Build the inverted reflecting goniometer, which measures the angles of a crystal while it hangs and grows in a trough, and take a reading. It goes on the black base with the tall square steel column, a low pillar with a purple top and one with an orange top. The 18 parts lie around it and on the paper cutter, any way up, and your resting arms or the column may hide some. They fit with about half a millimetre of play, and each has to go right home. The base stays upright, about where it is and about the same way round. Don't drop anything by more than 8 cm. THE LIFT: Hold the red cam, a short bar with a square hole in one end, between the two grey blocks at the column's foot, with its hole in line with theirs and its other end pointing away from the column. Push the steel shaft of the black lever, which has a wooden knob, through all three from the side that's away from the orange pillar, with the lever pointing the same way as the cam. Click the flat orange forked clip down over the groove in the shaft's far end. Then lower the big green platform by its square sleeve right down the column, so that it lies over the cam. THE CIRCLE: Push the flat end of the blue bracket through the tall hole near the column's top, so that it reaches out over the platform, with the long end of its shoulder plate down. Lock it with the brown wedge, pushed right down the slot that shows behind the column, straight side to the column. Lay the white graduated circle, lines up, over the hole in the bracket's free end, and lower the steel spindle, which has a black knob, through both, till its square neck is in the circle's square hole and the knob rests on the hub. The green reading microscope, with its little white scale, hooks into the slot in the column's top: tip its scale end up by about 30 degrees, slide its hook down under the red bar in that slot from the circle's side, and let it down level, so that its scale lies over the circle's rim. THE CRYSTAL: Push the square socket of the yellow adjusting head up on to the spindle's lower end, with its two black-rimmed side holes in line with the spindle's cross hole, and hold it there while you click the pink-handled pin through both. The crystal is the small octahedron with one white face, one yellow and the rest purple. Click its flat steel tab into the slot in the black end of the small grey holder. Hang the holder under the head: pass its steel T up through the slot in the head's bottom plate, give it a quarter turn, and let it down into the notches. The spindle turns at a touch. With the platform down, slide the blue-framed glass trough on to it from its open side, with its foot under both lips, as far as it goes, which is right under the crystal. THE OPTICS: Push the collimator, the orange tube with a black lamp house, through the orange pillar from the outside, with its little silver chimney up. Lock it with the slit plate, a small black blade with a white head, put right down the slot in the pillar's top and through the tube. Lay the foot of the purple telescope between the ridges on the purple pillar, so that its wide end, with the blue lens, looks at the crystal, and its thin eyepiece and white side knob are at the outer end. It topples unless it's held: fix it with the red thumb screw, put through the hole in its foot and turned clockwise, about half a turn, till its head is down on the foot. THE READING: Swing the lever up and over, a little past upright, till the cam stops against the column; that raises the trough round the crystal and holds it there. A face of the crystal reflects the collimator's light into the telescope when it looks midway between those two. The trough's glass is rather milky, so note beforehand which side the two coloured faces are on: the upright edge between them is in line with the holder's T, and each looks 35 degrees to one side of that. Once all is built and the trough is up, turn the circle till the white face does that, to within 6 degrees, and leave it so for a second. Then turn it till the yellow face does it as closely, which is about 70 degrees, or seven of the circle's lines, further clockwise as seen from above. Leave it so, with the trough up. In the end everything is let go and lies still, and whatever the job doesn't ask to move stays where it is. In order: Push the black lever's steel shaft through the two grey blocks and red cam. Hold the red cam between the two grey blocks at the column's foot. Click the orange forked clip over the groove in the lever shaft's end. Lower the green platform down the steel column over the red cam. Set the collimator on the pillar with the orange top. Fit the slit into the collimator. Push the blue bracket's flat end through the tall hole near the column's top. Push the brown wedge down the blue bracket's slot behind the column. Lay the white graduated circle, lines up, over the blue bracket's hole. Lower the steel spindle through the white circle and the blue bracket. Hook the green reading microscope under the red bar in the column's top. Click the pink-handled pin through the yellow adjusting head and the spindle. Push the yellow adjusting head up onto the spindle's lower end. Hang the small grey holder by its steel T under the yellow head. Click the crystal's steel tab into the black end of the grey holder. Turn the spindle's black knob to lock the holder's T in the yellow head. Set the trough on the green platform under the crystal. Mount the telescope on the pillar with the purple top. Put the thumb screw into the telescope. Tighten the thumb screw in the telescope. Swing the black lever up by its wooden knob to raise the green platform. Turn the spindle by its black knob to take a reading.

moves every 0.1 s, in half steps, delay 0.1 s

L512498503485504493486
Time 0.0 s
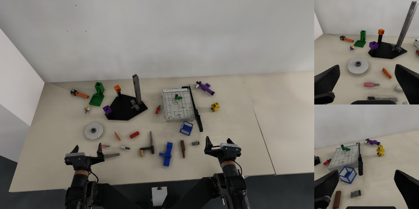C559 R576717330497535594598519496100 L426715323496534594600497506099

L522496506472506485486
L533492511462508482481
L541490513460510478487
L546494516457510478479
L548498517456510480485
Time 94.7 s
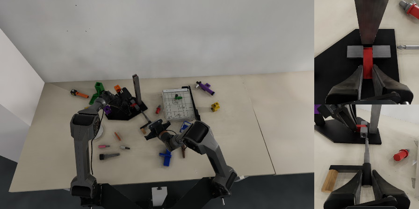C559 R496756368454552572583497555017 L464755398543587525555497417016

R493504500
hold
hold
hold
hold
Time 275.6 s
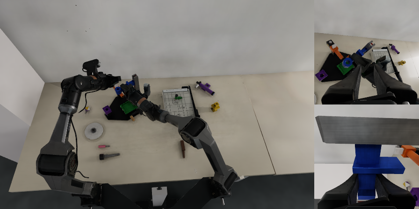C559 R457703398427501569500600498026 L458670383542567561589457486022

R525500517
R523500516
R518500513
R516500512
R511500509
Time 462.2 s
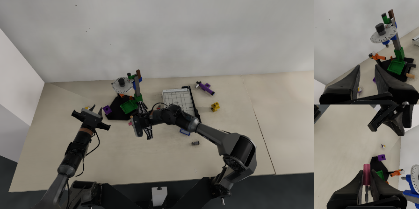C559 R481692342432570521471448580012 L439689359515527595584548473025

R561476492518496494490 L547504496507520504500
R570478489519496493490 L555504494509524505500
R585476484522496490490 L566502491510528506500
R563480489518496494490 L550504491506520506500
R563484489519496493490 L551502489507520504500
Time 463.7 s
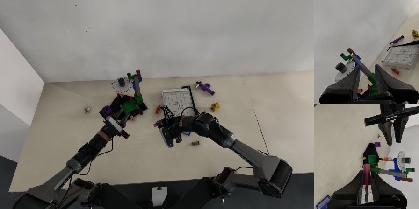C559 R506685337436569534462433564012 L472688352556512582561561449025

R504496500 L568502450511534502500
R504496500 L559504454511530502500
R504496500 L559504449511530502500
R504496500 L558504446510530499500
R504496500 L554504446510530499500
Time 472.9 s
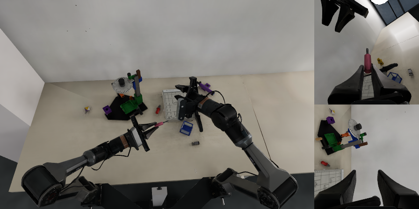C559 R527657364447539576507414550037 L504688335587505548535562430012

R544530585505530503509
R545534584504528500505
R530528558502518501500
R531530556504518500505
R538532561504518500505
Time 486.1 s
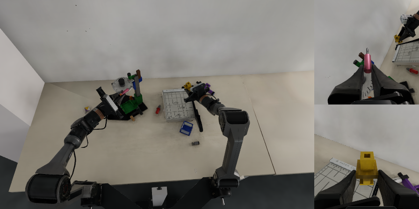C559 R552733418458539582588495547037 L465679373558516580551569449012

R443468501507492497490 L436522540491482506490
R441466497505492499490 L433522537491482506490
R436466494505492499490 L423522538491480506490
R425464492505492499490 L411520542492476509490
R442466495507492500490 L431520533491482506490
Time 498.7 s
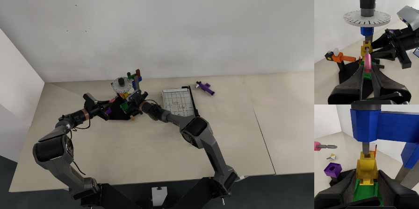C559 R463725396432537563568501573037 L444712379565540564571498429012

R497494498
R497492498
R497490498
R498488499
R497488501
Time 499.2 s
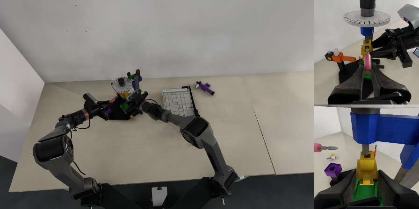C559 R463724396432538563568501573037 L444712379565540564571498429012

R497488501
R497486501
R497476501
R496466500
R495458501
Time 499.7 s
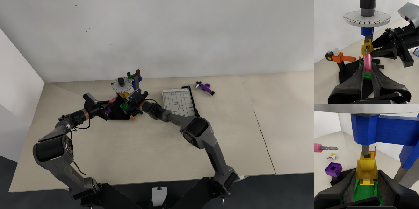C559 R464724395433540562568501573037 L444712379565540564571498429012

R492448502504500505490
R491450504506500506490
R491456504508500507490
R491462504508498507490
R491464504508498507490
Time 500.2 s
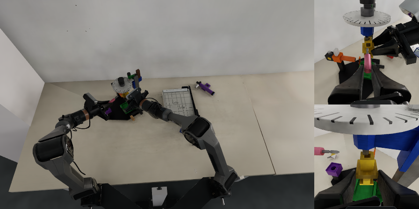C559 R464722395433541562568500573037 L444712379565540564571498429012

R491466504506500509490
R491466504506500509490
R491466504506500509490
R491466504506500509490
R491466504506500509490
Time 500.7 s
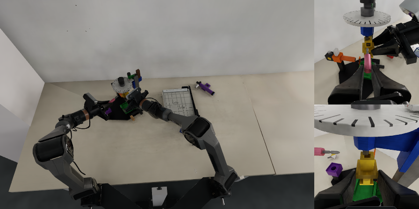C559 R464721395433541562568500573037 L444712379565540564571498429012

R491468504506498509490
R491466504506498509490
R489466503506500509490
R491466504508500507490
R488458504509498508490
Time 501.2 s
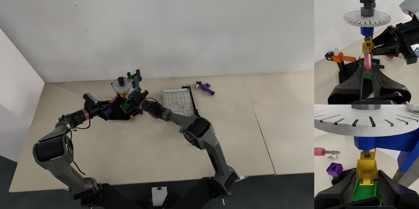C559 R464721395433541562568500573037 L444712379565540564571498429012

R487450506510498511490
R485446505511500513490
R484444504511500513490
R485448505512498512490
R487452506510498511490
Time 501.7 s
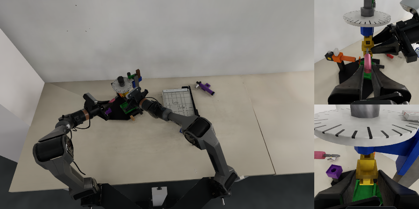C559 R464720395433540563568500573037 L444712379565540564571498429012

R488460504508500510490
R491466504506500509490
R492472502505500508490
R493476503503500507490
R495482501503500507490
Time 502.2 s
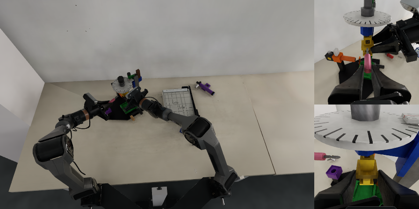C559 R464719395433539563568500573037 L444712379565540564571498429012

R495484501501500505490
R493482500503500507490
R494482499503500507490
R494482499504498505490
R493482500504498505490
R493482500503500507490
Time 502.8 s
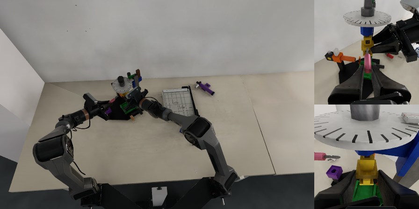C559 R463719395433539563568500573037 L444712379565540564571498429012

R493482500504500505490
R495482501504500505490
R495482501504498505490
R493482500504498505490
R493482500503500507490
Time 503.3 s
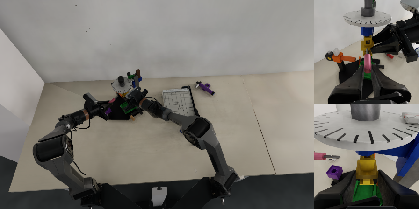C559 R463719395433539562568500573037 L444712379565540564571498429012

R495482501504500505490
R495482501504500505490
R493482500504500505490
R493488500504500505490
R493494500503498507490
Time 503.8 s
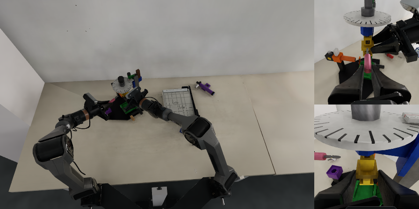C559 R463719395433539563568500573037 L444712379565540564571498429012

R492496502503498507490
R490496501503500507490
R490498501504500505490
R490498501504498505490
R490498501
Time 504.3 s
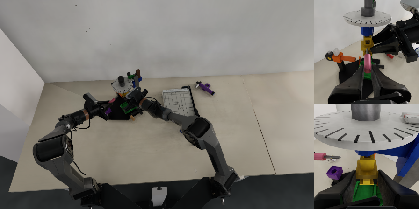C559 R463719395433539563568500573037 L444712379565540564571498429012

R490498501
R490498501
R490498501
R490498501
R490496501
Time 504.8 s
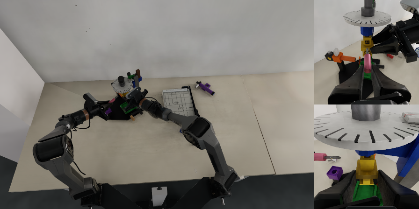C559 R463719395432538563568501573037 L444712379565540564571498429012

R490496501
R490498501
R490498501
R490498501
R490496501
R490498501
R490498501
R490498501
R490498501
R490496501
R488498500
R487498499
R487498499
R487498502
R492500502
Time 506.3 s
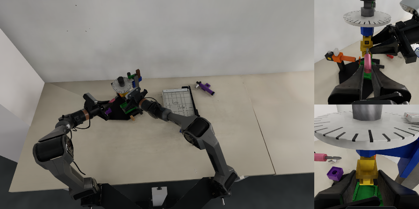C559 R462719395432537563568501573037 L444712379565540564571498429012

R495500501
R499502502
R501502503
R502502501
hold
hold
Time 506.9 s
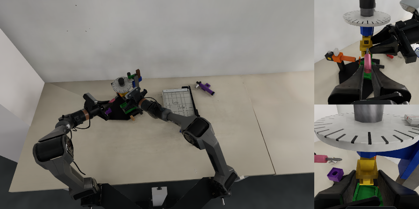C559 R462719396431537563568501573037 L444712379565540564571498429012

hold
hold
hold
hold
hold
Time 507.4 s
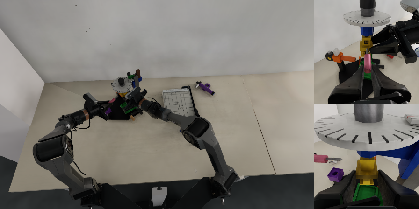C559 R462719395431536563568501574037 L444712379565540564571498429012

R500498500
R502492501499502497490
R502488501
R502484501
R502478501
R501476503
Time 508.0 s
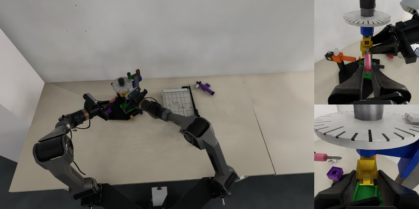C559 R462719395432538563568500573037 L444712379565540564571498429012

R501478503
R502480504
R502484504
R501488503
R501488503
R501488503
R501486503
R502488501
R502488501
R501488503
R500488500
R500488500
R500488500
R501488503
R501488503
R501488503
R501486503
R499482502 L508500507
R499476502501500503490 L515498514
R499474502 L518498520
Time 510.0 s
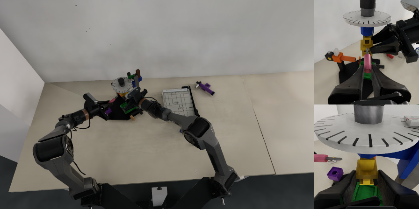C559 R462719395432538563568500573037 L445712379565540564571498429012

R498470503 L518496520
R498472503 L515496518
R499474502 L509498512
R499476502 L505498508
R501480503 L502498504
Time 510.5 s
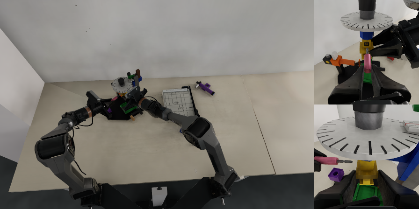C559 R462718395432538563568501574037 L447712382565540564570499429012

R501484503 L502498504
R501488503 L502498504
R500494500 L502498504
R500492500 L502498504
R500492500 L502498504
R501492503
R501492503
R500492500
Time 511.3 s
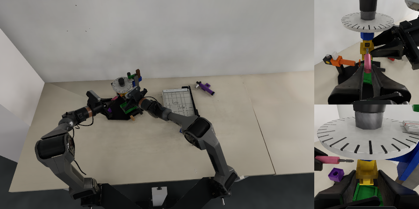C559 R462718395432537563568501574037 L447712382565540564571498429012

R500492500
R499492502
R501492503
R501492503
R500492500
R500492500
R499492502
R501492503
R501492503 L503500502501498498490
R500492500 L509502505502496497490
R500492500 L511504505
R499492502 L512506503502498497490
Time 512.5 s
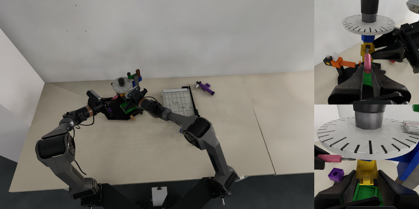C559 R462718395432537563568501574037 L448711384565538566572498431012

R499492502 L507508500
R501492503 L504508498
R501492503 L503506495
R502492501 L503506495
R500492500 L503506495
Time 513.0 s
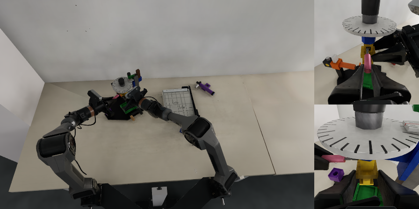C559 R462718395432537563568501574037 L449711384565537567573497431012

R499492502 L501506494
R500492500 L501506494
R500492500 L501506494
R499492502 L501506494
R501492503 L501506494
R501492503 L500504496
R500492500 L502502497
R500492500 L501502498
R499492502
R501492503
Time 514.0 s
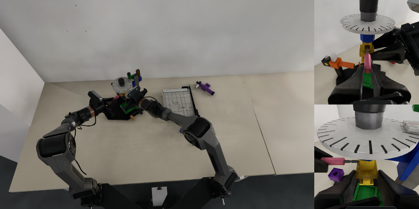C559 R462718395432537563568501574037 L449712384565538566572497431012

R501492503
R500492500 L505498503
R500492500 L509498508
R499492502 L514498516
R501492503 L515498521
R501492503 L518496525
R500492500 L522496525
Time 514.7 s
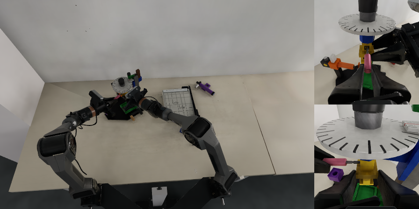C559 R462718395432537563568500574037 L451712386565537567572498431012

R500492500 L517498518
R499492502 L515498514
R501492503 L517498515
R501492503 L516498517
R500492500 L513500513
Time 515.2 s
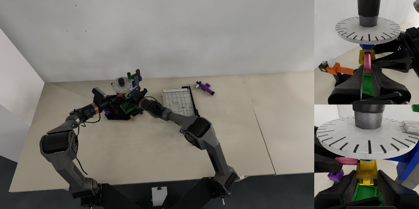C559 R462718395432537563568500574037 L453712389564537567573498431012

R500492500 L509500508
R499492502 L507500504
R501492503 L507500504
R501492503 L506500506
R500492500 L506500506
R500492500 L505500503
R499492502 L505498503
R501492503 L506498506
R501492503 L506500506
R500492500 L505500503
R500492500 L505500503
R500492500 L504498505
R499492502 L506500506
R500496500 L502500501
R502502501 L498502499
L498502499498500499514
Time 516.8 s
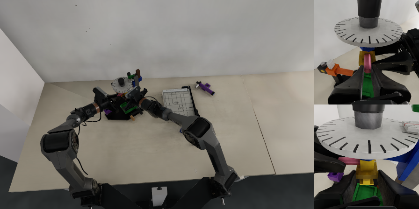C559 R462718395432537563568500574037 L454712389564537567573497431012

L500502500498500499514
L500502500500500500511
hold
L496496500
L493496500
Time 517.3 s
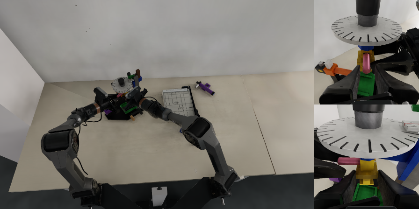C559 R462718395431536563568500574037 L455713389565538566572496431025

L496496500
L494496499
L494496499
R500500500499498497514 L493496500
R500500500499498497514 L493496500
R500500500498500499512 L494496499
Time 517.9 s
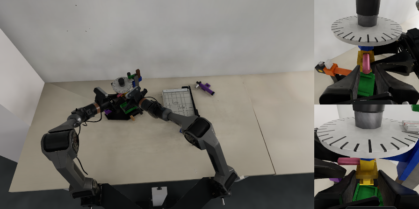C559 R462718395431536563567501574049 L455713389565538566572496431025

L494496499
L493496500
L493496500
L493496500
L494496499
L494496499
L496498500
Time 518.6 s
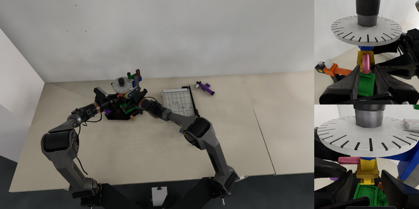C559 R462718395431537562568501574050 L455713389565538566572496431025

L496496500
L494496499
L494498499
L496498500
L496496500
L493498500
L496498500
L496496500
L494498499
L494498499
R517492484 L496496500
R535484470 L496498500
R555496463500498488500 L494496499
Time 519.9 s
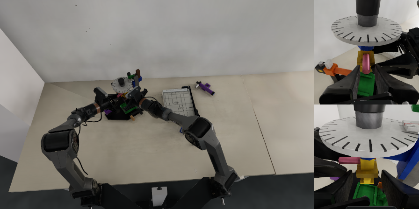C559 R464717393432538562567500574050 L455713389565538566572496431025

R566508468499498478500 L494498499
R574528475497498466494 L496498500
R580546476496496456494 L496498500
R583554475495494450492 L494498499
R586556475494494452495 L494496499
